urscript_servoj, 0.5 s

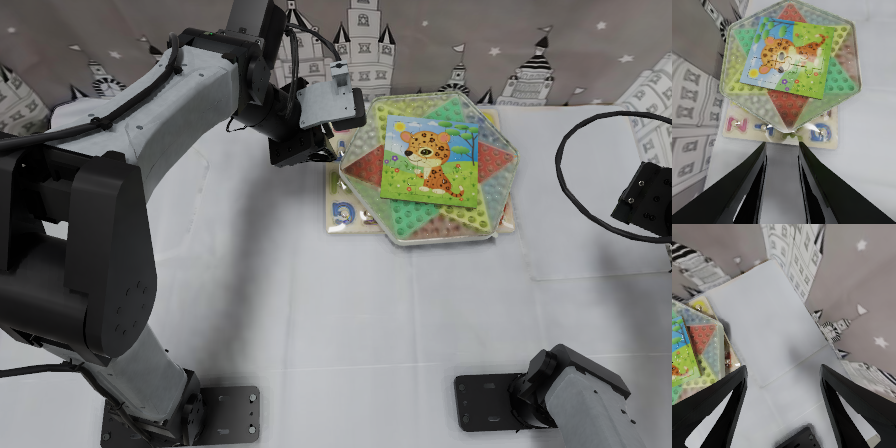R joints -33 56 50 -54 -1 -2, 206 -361 170, 43 -26 -86, -51 -86 0, 75. L joints -17 105 75 -44 32 63, 347 28 103, 7 -57 -82, -100 -9 -2, 33. Camera 10 38 684, 35 -3 -94, -4 -100 1
servoj([-0.5717, 0.9702, 0.8755, -0.9444, -0.0173, -0.0378]) # right
rq_move(59) # right
servoj([-0.3053, 1.8290, 1.3136, -0.7668, 0.5513, 1.1027]) # left
rq_move(170) # left

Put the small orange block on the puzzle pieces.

rq_move(61) # right
servoj([-0.0374, 1.7885, 1.2585, -0.7347, 0.6984, 1.1816]) # left
rq_move(173) # left
